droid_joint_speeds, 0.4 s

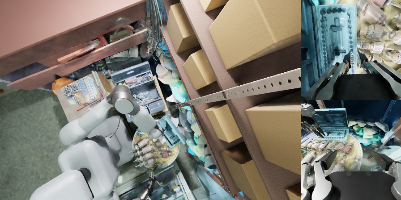R joints -115 79 72 134 20 -30 -40, 300 -323 133, 79 22 -58, 25 -97 -3, 100. L joints -46 -83 105 -98 -104 30 -1, 419 -75 55, 10 -23 -97, -98 -22 -4, 20. Camera 427 138 1230, 3 7 -100, 90 -44 0

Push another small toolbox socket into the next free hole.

[0.00, 0.00, 0.00, 0.00, 0.00, 0.00, 0.00, 0.00, 0.02, -0.01, 0.00, 0.02, 0.00, -0.01, -0.01, 0.80]
